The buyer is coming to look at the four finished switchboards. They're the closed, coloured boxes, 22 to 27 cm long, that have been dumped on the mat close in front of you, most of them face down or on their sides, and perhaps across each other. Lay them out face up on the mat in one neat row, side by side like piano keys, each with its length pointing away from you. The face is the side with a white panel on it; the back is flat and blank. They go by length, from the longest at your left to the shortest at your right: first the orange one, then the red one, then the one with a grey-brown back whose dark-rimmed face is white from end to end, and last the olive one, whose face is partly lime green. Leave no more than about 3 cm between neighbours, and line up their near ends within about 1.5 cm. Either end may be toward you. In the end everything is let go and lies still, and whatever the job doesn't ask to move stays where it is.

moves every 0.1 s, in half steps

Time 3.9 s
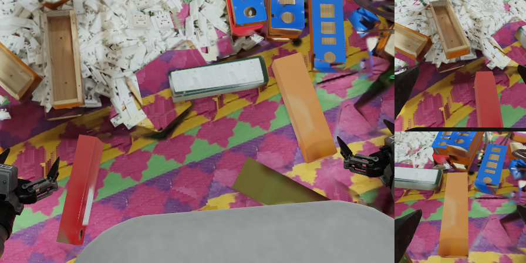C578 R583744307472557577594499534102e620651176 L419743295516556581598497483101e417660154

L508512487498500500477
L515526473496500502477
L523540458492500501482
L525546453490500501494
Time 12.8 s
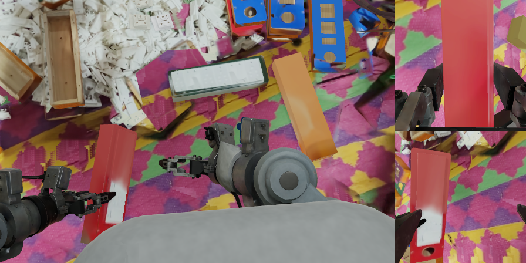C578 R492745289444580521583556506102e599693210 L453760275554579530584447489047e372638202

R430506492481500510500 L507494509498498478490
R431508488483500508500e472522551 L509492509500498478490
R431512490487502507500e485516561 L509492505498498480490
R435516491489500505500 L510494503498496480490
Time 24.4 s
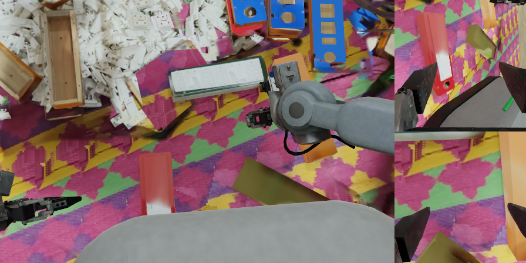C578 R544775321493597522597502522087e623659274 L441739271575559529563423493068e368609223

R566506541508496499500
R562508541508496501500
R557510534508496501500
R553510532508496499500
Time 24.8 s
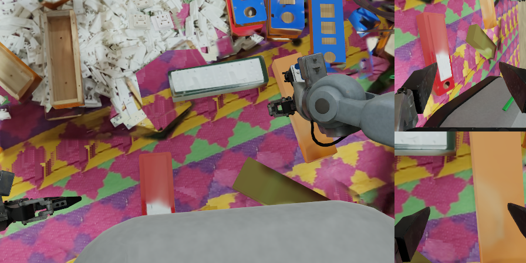C578 R556776329491596528597501526087e627655271 L441739271575559529563423493068e368609223

R538508522506496501500
R528508517506498501500
R525508515
R521510512504498500500
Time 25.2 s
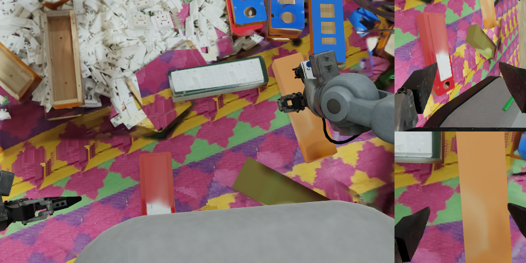C578 R560777333490595531596501527087e629653270 L441739271575559529563423493068e368609223

R523514513
R523516511502498500500
R515510506
R514512504
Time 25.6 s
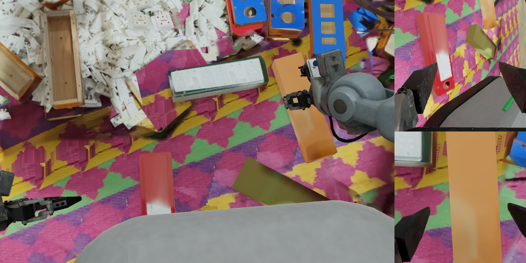C578 R564779335489594533596501529087e629653269 L441739271575559529563423493068e368609223

R510514503
R509514505502500498500
R504514502
R502518498
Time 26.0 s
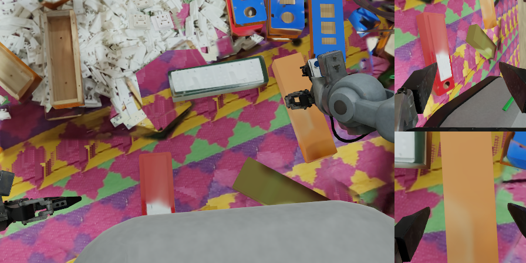C578 R565781337490593534596500529087e629654270 L441739271575559529563423493068e368609223

R502518500e493502511
R502514500e495498509
R502506502
hold
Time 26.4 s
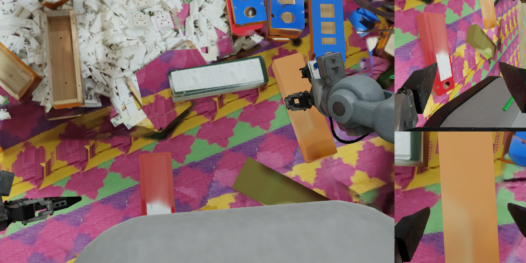C578 R565784336490594534596500529087e628654271 L441739271575559529563423493068e368609223

hold
hold
hold
R500508502500498502515
R502516502500498502515
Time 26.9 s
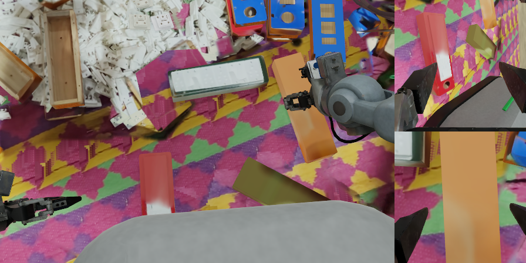C578 R565785337489593534596501530095e627654271 L441739271575559529563423493068e368609223

R506520503500500498511
R502522500
R500524500
R502524500
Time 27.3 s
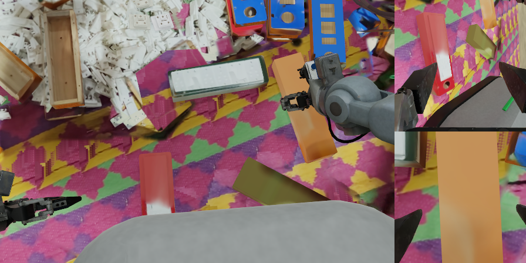C578 R565789338489593534596500530102e625657272 L441739271575559529563423493068e368609223

R502524498
R502522498
R502514498
R502512498
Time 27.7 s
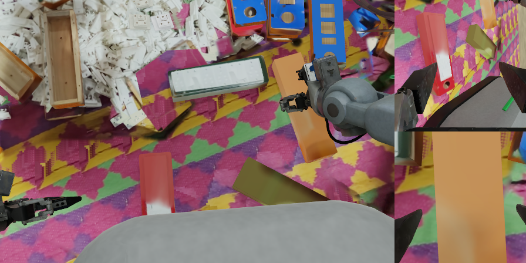C578 R565792338490593534596500529102e624658273 L441739271575559529563423493068e368609223

R500514500
R502516498
R502516498
R502516498
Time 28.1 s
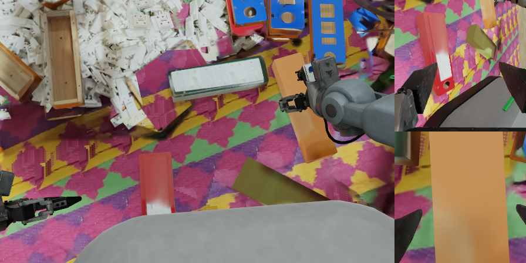C578 R565794339490593534596500529102e622660274 L441739271575559529563423493068e368609223

R500516498
R502510498
R502504496
R500502496
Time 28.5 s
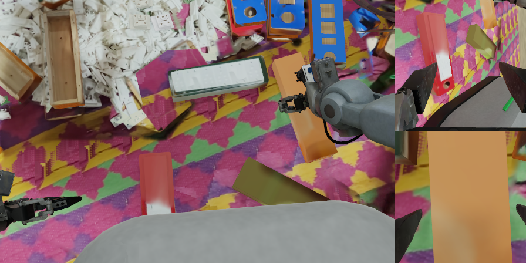C578 R565796339490593534596500529102e622661274 L441739271575559529563423493068e368609223

hold
hold
hold
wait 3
R500500500500500500460 L500500500500500498533
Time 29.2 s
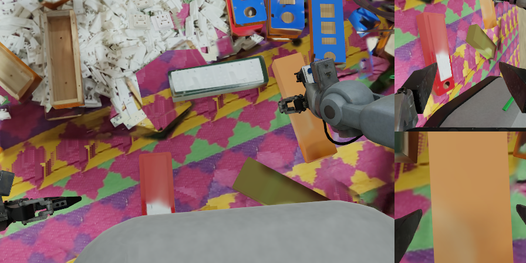C578 R565796338490594534596500530097e622661274 L441738270576558529563422493072e368609223

R500500500500500500460 L500500500500500498533
R502500500500500500460 L496500500502500500524
R500500500500500500460 L498500500502500502508
R500500500500500500460
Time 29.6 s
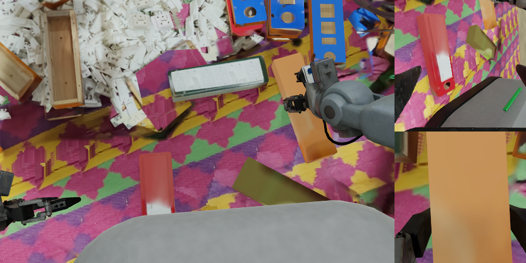C578 R565796338490594534596500530073e622661274 L441738271575559530563423492099e368609223

R500500500500500500460
R500500500500500500460
R500478500 L512496503500500498500
R500456500 L523492509
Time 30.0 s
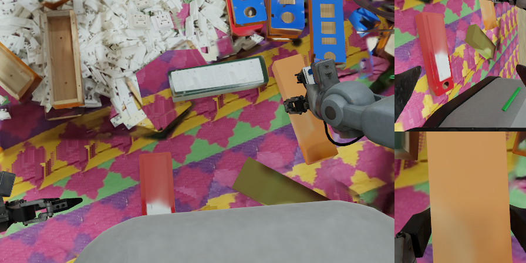C578 R565795337490594533595500530073e622660273 L442738270576558529563422493099e368609223

R497432508 L529490513500500496500
R492420513 L528490515
R491426513 L523492515500500498500
R479430504502500504490 L527490515500500496500
